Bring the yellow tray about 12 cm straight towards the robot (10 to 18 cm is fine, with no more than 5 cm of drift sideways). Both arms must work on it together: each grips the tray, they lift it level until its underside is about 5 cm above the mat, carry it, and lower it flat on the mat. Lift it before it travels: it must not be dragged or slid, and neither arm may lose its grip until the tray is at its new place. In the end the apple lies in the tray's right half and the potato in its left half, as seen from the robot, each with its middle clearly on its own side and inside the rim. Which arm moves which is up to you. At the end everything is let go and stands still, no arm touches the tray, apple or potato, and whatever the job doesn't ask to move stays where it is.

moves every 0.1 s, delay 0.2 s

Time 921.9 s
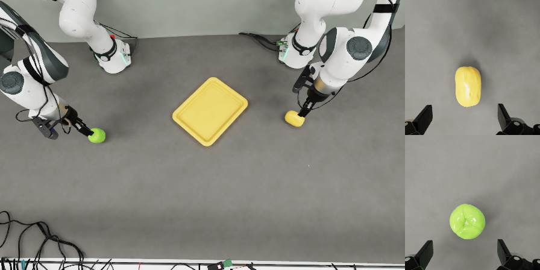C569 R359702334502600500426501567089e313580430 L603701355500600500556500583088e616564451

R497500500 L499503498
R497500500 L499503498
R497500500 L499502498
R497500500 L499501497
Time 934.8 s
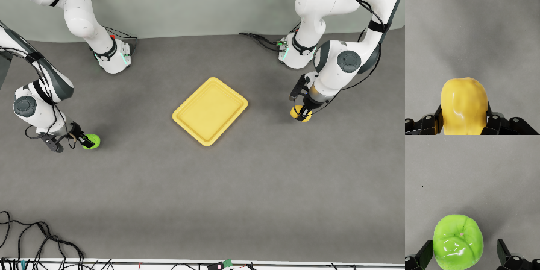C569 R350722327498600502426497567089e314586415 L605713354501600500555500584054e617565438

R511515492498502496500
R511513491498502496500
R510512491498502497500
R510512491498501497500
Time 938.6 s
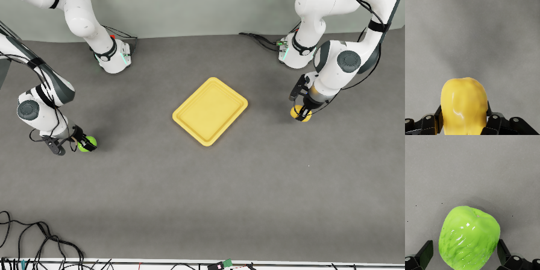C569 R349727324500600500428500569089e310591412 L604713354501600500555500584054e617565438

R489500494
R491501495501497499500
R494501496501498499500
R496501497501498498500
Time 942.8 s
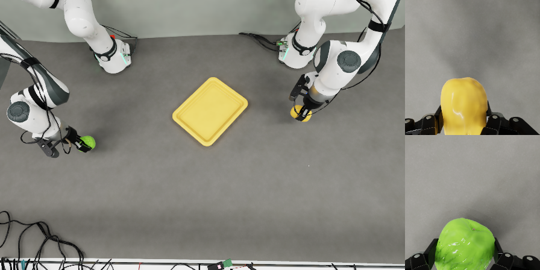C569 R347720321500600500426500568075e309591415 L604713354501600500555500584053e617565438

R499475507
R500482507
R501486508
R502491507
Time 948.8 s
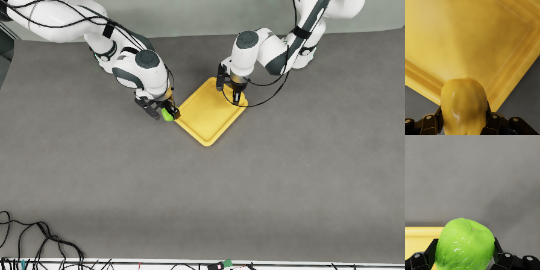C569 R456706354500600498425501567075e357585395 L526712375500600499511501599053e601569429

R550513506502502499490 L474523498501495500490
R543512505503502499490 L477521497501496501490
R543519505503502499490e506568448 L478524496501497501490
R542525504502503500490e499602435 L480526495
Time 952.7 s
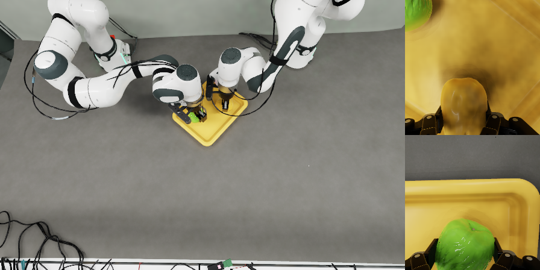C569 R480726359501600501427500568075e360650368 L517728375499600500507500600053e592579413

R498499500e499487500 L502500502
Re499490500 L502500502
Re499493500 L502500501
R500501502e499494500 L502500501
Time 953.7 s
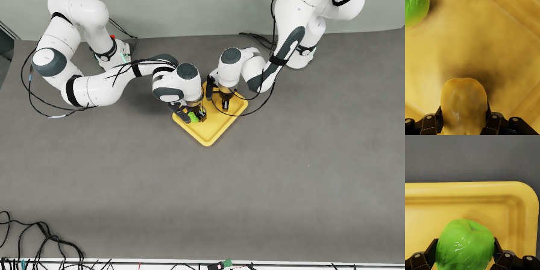C569 R479726359500600500427500568076e360648368 L518729375499600500507500600057e592579413

R500496500500500499511e499489500 L500494499500500500525
R499489499 L496483495499500501512
R497483496 L493474492
R497468496 L493458492
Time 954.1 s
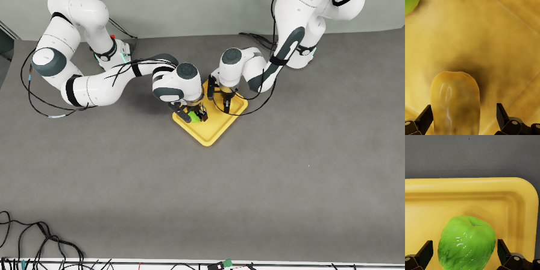C569 R480725360501600502426500568089e360647368 L520730377501600501507499600085e592579413

R497455496e499458502 L494443493
R494441497e497450504 L496427494
R490432495497500502500 L499417495
R484434498496499502500 L507419501
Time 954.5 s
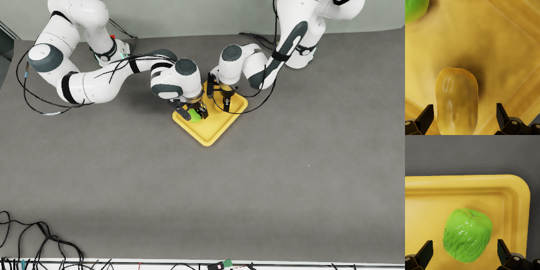C569 R481715361502600504427499568089e360641368 L519722377500600501506498600085e595575418

R476442504496499503500 L514426507
R472459509497499502500 L519442512
R471472511e474475507 L521455515
R474483510e476480506 L518467514
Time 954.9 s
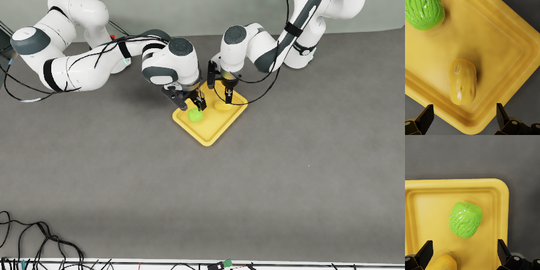C569 R478696363501600501426500568089e357629369 L521703378501600501505499600085e601569432

R478488508 L514474512
R484490505 L509478509
R489491504 L504480507500502503500
R494492502 L499482504500502503500
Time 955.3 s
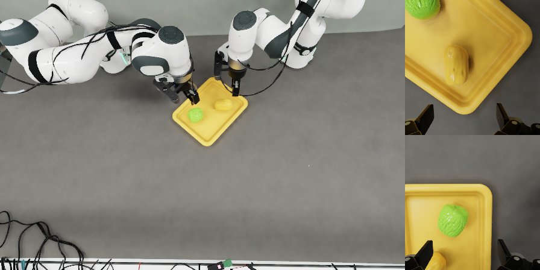C569 R471693366500600501426499567089e352625371 L528698382502600500505500600085e605566443

R497494500e495491503 L496483502500502503500
R499495498 L494484501501502503500
R499495497 L493484501501502503500
R499495496 L493484501501502503500
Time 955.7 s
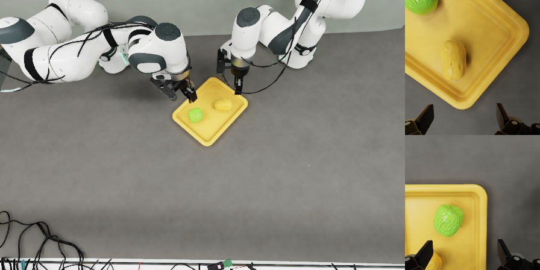C569 R470692368500600501426499567089e350624371 L530697383502600500505500600085e607565447

R499496496 L494485500
R499496496 L495488499
R499497497 L496493499
R499499499 L497498500
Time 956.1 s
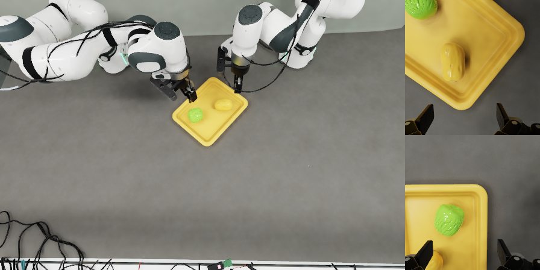C569 R470691367501600501426500568089e350623371 L529694383499600500507500600085e607565448

L498502500
L499503499
L499503499
L498503499
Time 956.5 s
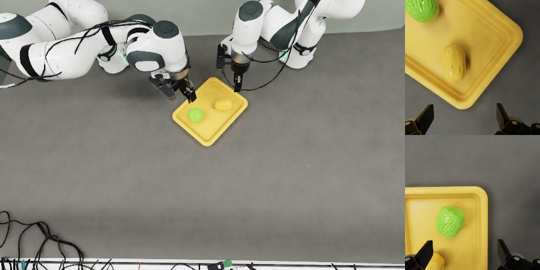C569 R469691366500600500427500568089e349621372 L528693383499600500507500600085e608565450

L498503500
L497503501
L498503500
L498503500
L498503500
L498502500
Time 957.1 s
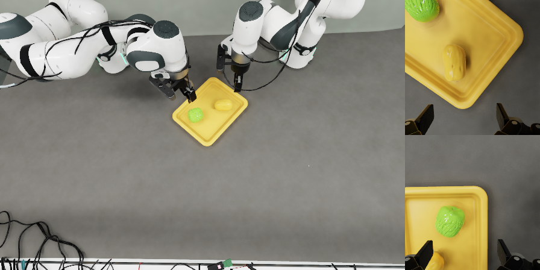C569 R469691367500600500427500568089e349621372 L528693383499600500507500600085e608565450

L498501499
hold
hold
hold
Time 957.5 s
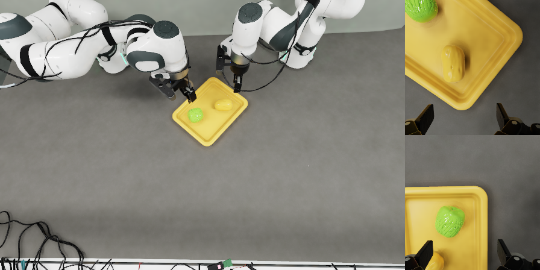C569 R469691367500600500427500568089e349621372 L528694383499600501507499600085e607565449

hold
hold
hold
hold
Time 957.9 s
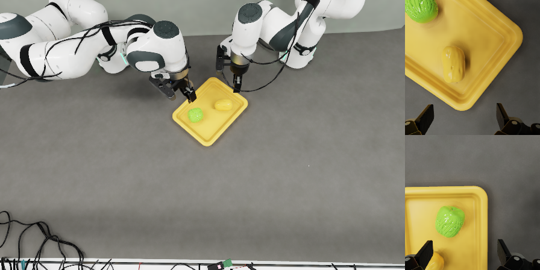C569 R469691367500600500427500568089e349621372 L528693383499600501507499600085e607565448

hold
hold
hold
hold
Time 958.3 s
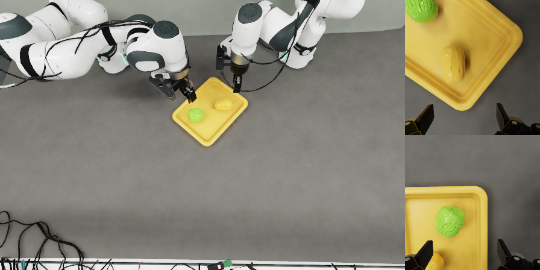C569 R469691367500600500427500568089e349621372 L528693383499600501507499600085e607565448

hold
hold
hold
hold
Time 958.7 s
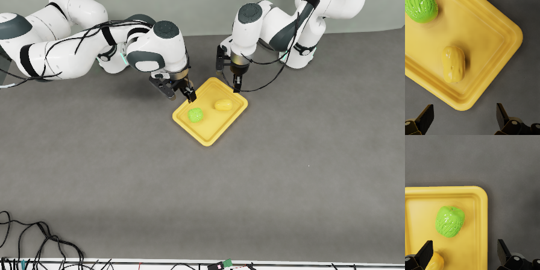C569 R469691367500600500427500568089e349621372 L528693383499600501507499600086e607565448

done
